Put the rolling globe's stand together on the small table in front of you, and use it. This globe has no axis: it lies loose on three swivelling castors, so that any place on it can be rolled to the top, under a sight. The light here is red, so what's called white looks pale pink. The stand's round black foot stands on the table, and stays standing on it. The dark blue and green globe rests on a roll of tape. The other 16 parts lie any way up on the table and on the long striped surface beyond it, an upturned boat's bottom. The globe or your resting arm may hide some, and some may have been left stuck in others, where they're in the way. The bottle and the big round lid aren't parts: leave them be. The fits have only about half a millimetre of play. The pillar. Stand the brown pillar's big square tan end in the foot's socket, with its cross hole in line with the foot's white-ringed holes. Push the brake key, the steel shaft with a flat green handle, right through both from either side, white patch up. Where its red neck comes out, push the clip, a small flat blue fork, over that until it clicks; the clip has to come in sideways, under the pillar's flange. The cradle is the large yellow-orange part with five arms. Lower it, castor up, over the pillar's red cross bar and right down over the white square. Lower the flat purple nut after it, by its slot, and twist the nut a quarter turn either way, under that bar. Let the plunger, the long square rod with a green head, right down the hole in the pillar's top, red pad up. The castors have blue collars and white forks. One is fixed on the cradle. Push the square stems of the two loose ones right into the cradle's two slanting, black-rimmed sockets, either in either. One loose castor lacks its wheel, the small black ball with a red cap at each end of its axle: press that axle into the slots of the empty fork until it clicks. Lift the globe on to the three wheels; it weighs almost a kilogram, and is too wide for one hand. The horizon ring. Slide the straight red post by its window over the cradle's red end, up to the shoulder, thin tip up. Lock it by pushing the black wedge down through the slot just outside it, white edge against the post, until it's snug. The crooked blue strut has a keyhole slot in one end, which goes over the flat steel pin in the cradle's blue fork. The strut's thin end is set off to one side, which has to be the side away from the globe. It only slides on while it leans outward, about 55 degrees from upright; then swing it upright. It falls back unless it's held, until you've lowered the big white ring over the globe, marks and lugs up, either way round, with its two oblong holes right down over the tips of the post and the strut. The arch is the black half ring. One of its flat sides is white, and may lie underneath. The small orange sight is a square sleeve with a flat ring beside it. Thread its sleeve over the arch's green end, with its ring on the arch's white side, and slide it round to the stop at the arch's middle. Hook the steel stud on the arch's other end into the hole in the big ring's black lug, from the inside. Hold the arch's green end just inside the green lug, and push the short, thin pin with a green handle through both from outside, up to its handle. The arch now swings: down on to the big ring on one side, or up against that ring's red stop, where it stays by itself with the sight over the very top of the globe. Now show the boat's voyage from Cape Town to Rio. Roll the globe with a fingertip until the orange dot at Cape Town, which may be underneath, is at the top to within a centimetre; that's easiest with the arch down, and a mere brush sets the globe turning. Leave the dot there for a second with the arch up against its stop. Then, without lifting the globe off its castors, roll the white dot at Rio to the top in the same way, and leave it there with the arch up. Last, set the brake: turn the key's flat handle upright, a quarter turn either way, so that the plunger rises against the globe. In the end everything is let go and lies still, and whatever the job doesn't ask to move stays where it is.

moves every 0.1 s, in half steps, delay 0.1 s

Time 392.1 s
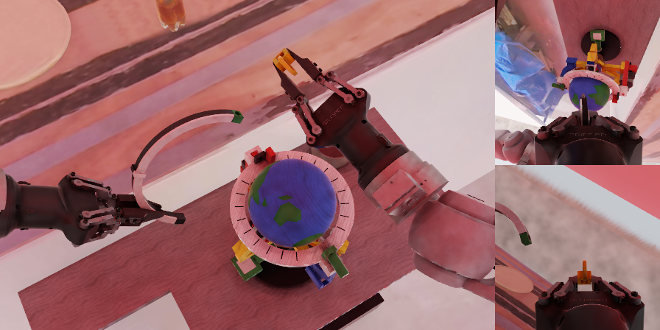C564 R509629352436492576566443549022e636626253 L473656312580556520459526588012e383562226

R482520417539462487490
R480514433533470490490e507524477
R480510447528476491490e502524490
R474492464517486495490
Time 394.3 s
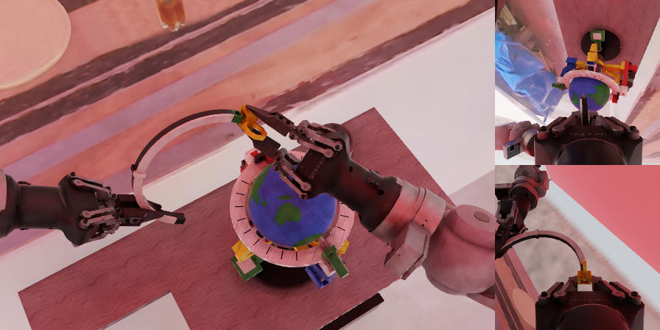C564 R498628332415479549544421543022e638629248 L473656312580556520459526588012e383562226

R494496497
R494496497
R493492497
R491492496
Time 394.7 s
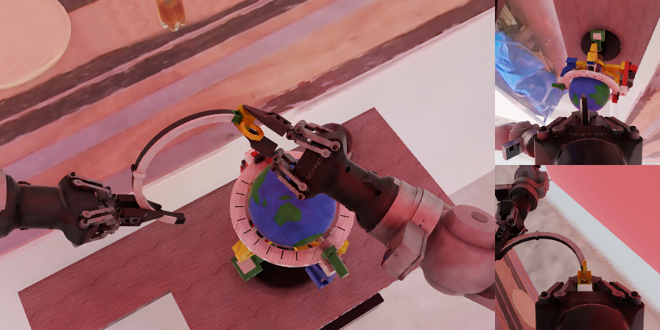C564 R497628332415480549544421543022e637629249 L473656312580556520459526588012e383562226

R491492496
R491492496
R487490493
R489492494
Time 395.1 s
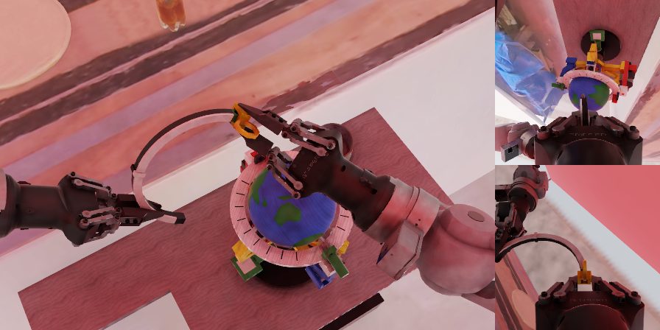C564 R496627332415480549544421543022e637629250 L473656312580556520459526588012e383562226

R495494495
R498496498
R498496498
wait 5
R494496497503498493490
R491494496507496485490 L500502502
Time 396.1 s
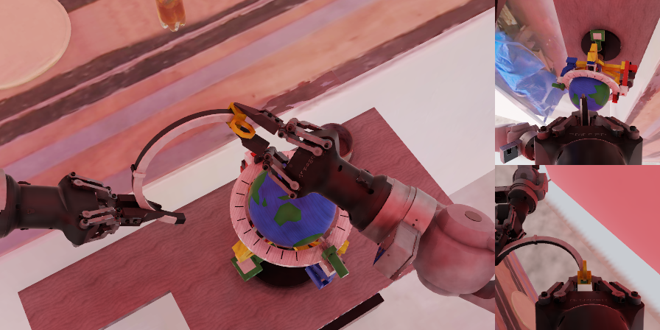C564 R495626331415480549543421543022e637629251 L473656312580556520459526588012e383562226

R492492498509498487490
R494494499508498489490
R492496498507496487490
R490494498507496485490
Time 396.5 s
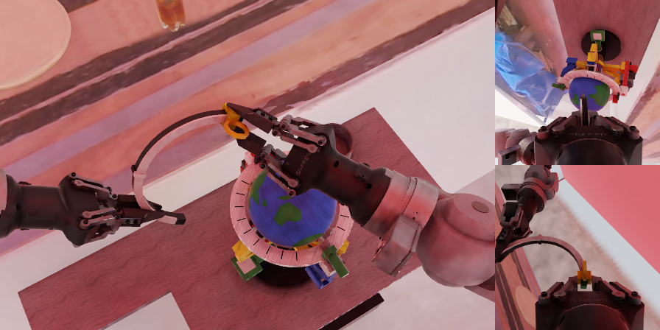C564 R493625331413485546536416541022e637626251 L473656312580556520460526588012e383562226

R490492498507496487490
R490494498507496487490
R490496498507498487490
R490496498507498487490e497496506
